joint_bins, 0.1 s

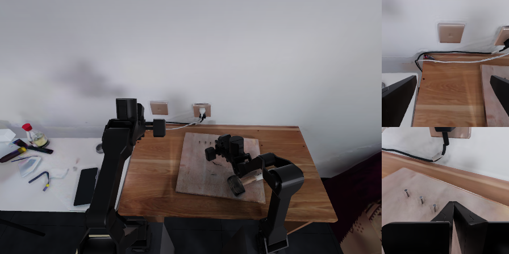R joints 17 110 39 46 -8 -3, 434 -72 46, 82 40 -42, 43 -90 0, 0. L joints 1 69 73 -45 1 0, 348 235 276, 75 0 -66, 0 -100 0, 86. Camera -118 47 838, 63 1 -77, 2 -100 0

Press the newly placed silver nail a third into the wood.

128 132 126 134 128 128 0 128 128 128 128 128 128 255
